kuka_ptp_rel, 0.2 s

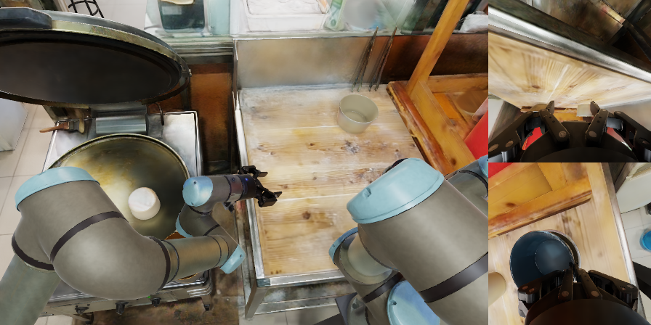R joints 17 -106 143 -135 -81 -140, 264 -671 105, 19 -8 -98, -91 36 -20, 6. L joints 29 -43 100 -205 -103 9, 448 -249 75, 21 -81 -54, 97 25 0, 80. Camera 6 1 940, 52 -17 -83, -25 -97 5

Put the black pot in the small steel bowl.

R: PTP_REL {A1 -0.05, A2 -0.14, A3 0.05, A4 0.11, A5 0.02, A6 -0.05}
R: GRIP(3.8)
L: GRIP(79.6)
